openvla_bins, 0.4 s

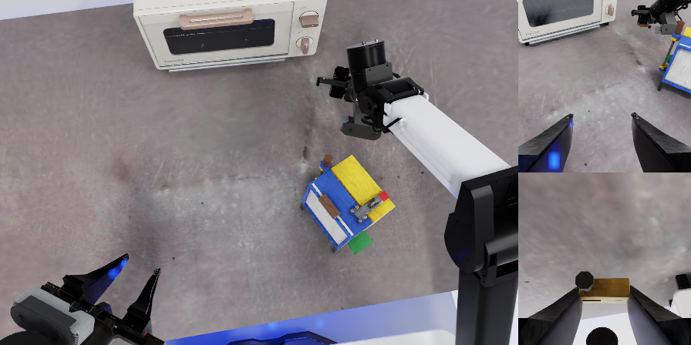R 202 -195 830, 4 -35 94, -98 -18 -3, 36. L -163 132 524, 39 -60 70, 91 37 -19, 47. Camera 764, 0 -34 -94

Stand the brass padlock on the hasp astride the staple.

112 154 50 107 52 126 65 184 72 124 134 157 161 139
